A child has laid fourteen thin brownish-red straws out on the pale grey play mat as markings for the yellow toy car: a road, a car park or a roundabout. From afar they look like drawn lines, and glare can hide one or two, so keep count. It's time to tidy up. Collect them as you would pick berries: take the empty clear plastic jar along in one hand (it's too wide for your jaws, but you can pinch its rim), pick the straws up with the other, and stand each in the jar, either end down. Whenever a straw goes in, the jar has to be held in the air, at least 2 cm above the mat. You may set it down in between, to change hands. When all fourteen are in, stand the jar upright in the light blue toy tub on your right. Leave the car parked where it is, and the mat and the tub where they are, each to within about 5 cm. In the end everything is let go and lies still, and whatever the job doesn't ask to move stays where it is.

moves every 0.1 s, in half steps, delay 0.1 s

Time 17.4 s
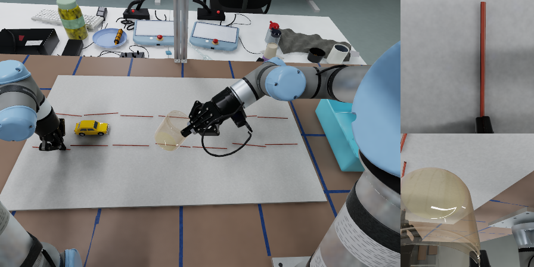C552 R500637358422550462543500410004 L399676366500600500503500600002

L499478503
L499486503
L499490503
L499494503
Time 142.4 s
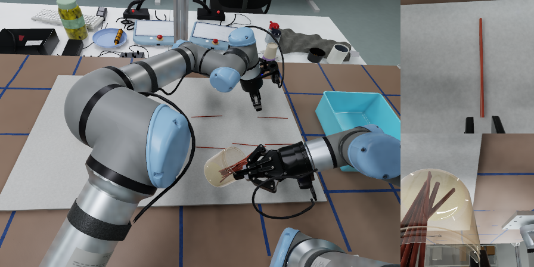C552 R536638326414550494506499400004 L573664416542591501502500400018

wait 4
L513520501
L536562498
L546584496
L542578496
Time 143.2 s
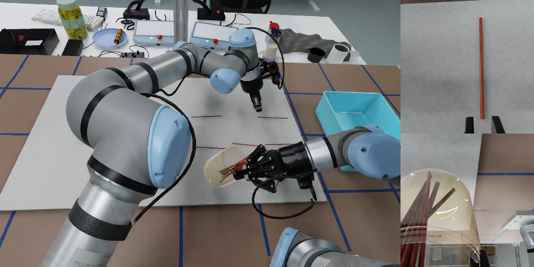C552 R536638326414550494506499400004 L574667415542591501502500400018

L531558496
L518536497
L510520498
L504512498
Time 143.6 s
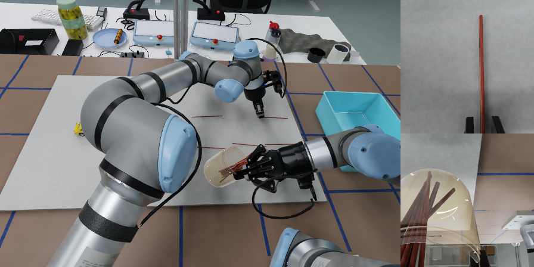C552 R536638326414550494506499400004 L578674415542591501502500400018

L502506499
hold
hold
hold
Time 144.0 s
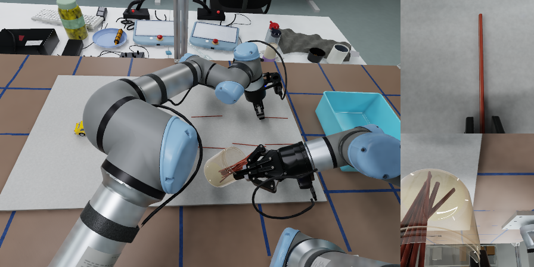C552 R536638326414550494506499400004 L578676415542591501502500400018

hold
L498500501500500500483
L498500501500500500483
L498500501500500500483
hold
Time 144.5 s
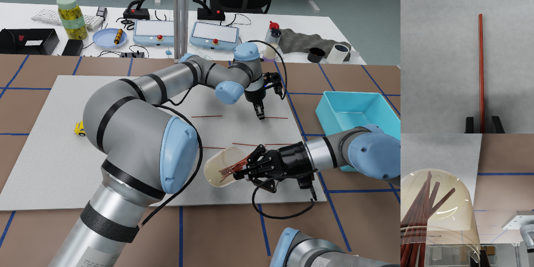C552 R536638326414550494506499400004 L578676415542591501502500400018

L500500500500500500489
hold
L500488500
L500476500
L500478500
L500478500
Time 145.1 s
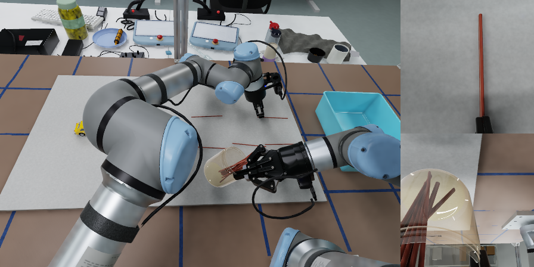C552 R536638326414550494506499400004 L578675415542591500502500400002

L501482502
L501486502
L501490502
L501490502
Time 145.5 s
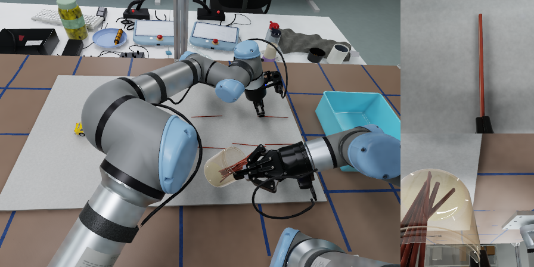C552 R536638326414550494506499400004 L578674414542591500502500400002

L501492502
L501494502
hold
hold
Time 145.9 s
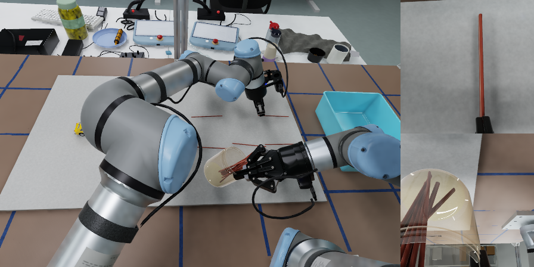C552 R536638326414550494506499400004 L578673415542591501502500400002

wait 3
L499500498498498501498
L498498494496494500498
L497492488490490502498
L495484483486482502498
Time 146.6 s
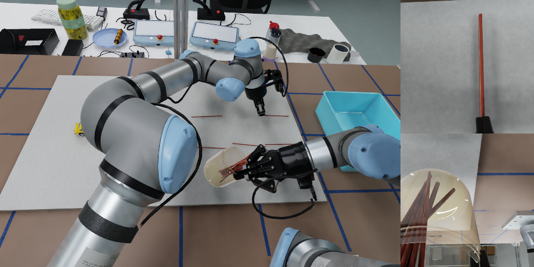C552 R536638326414550494506499400004 L578672415542591501503499400002

L493476473479476502498
L492466464473468502498
L488458455467460505498
L484450446459454506498
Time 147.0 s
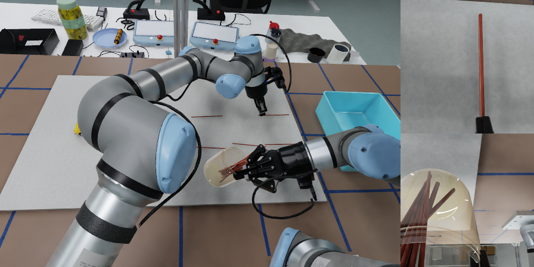C552 R536638326414550494506499400004 L578670412542591497512492401002

L481444437455446507498
L480436428450442510498
L477430421447436513498
L474424415444430516498
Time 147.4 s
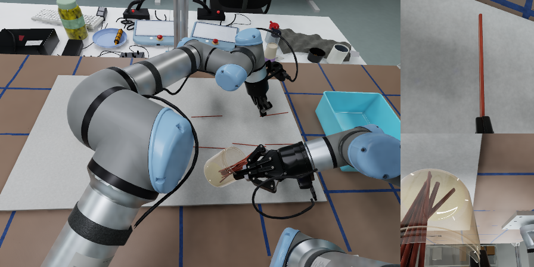C552 R536638326414550494506499400004 L576664406541591491530477407002

L471418408441426520498
L469414402438424523498
L467408397435420526498
L465404391434418529498
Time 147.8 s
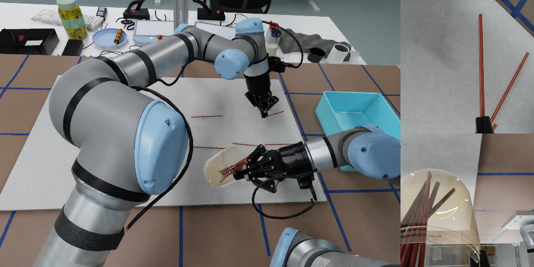C552 R536638326414550494506499400004 L572653395538590480560459432002

L460400387433418532498
L459398383433416536498
L458396381433416538498
L456396380433418542498
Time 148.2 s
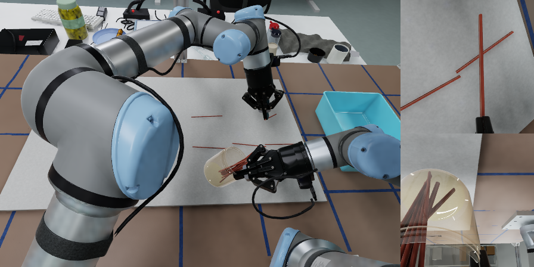C552 R536638326414550494506499400004 L568641381536587468583454469002

L456396380434418544498
L456396380435422548498
L456396382438424549498
L458398385440428548498
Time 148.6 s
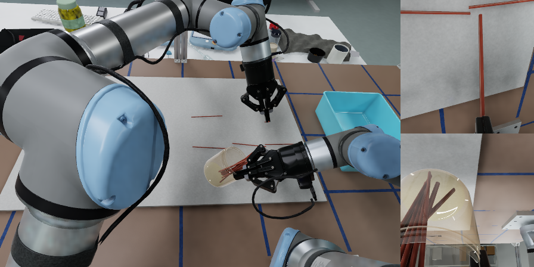C552 R536638326414550494506499400004 L563628367534583456594468512002

L459400387442430549498
L461406393446434548498
L463410398448440547498
L466416406452444546498
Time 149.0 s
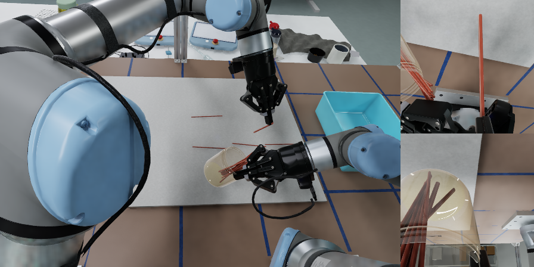C552 R536638326414550494506499400004 L558617355532578447591490541002

L469424413456450541498
L470432421462456539498
L475440433467462535498
L479450442471468529498
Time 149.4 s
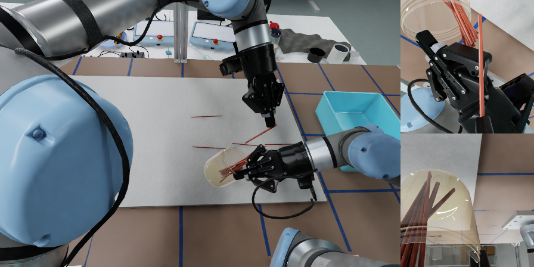C552 R536638326414550494506499400004 L554607344531573439578516560002

L484460455477476524498
L488472466483482518498
L492484480489490511498
L495492487493494505498
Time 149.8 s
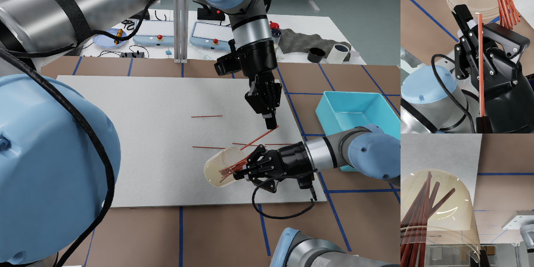C552 R536638326414550494506499400004 L552601337530570435567533567002

L497498493
L498500496
hold
hold
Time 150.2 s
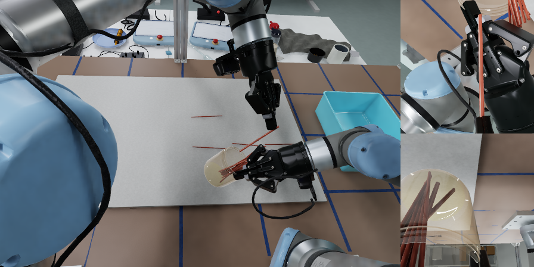C552 R536638326414550494506499400004 L551600336531569434565535567002

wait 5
L497512503
L484544509499500492498
L467588514499500481498
L447630513498500473498
L432654508499500466498
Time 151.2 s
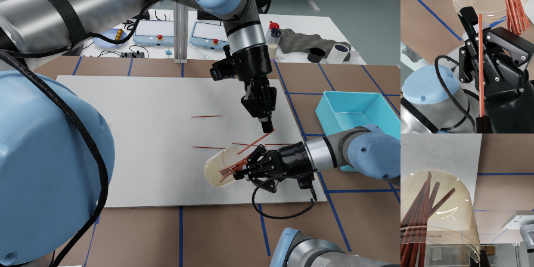C552 R536638326414550494506499400004 L549605337533567434566534567002

L426656500499500466498
L437630493499500472498
L456590492501500480498
L473554492501500487498
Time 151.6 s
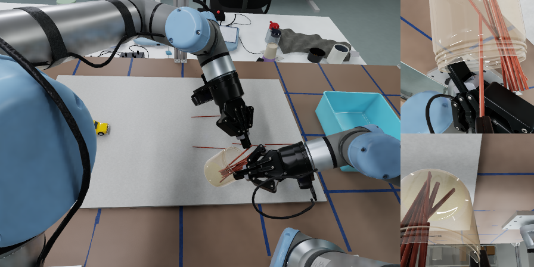C552 R536638326414550494506499400004 L541623338541562433570525567002

L485528495501500493498
L493514499
L497506499
hold
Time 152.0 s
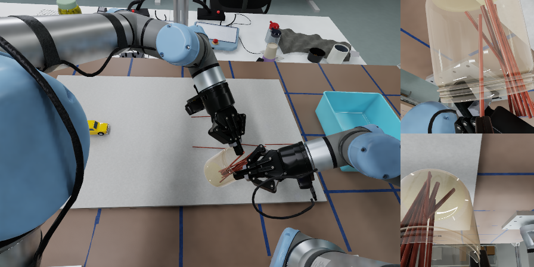C552 R536638326414550494506499400004 L539628337544560433571522567002

hold
hold
hold
L495492509506490510516
